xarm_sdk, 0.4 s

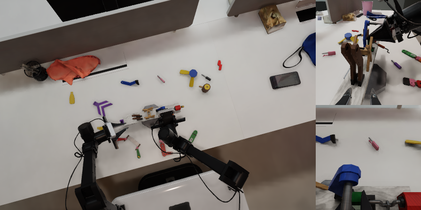R 432 -49 121, 87 -1 -50, -2 -100 0, 12. L 408 159 135, 17 -97 -16, -99 -17 1, 22. Camera 277 27 1353, 16 -4 -99, -26 -97 0
right.set_servo_cartesian([431.8, -48.7, 121.1, -179.9, -60.2, -1.0])
right.set_gripper_position(116)
left.set_servo_cartesian([407.9, 159.0, 134.6, 176.0, -81.0, -76.3])
left.set_gripper_position(212)

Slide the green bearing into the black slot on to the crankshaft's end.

right.set_servo_cartesian([431.8, -48.7, 117.6, -179.8, -60.2, -1.0])
right.set_gripper_position(0)
left.set_servo_cartesian([407.8, 158.9, 134.5, 176.1, -81.0, -76.4])
left.set_gripper_position(219)
